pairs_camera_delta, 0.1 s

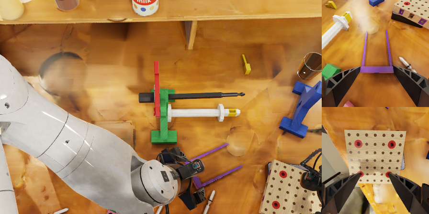R 369 221 687, 0 43 90, 36 -84 40, 74. L 82 177 762, 46 9 89, 44 84 -31, 89. Camera 784, 0 -42 -91

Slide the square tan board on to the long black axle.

R: position x=+0 y=+0 z=+0 grip=+1 | L: position x=-12 y=-2 z=-24 rotation rx=+0.0 ry=+0.0 rz=-0.1 grip=+1
